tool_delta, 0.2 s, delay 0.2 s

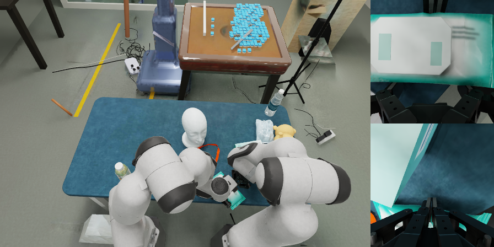R 287 1139 374, -30 94 -15, 61 7 -79, 1. L 200 1156 312, 16 98 14, 62 1 -79, 85. Camera 1169, 1 83 56, 100 -1 0

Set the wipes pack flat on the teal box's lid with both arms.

R480502490502498501499 L508498477499502499499
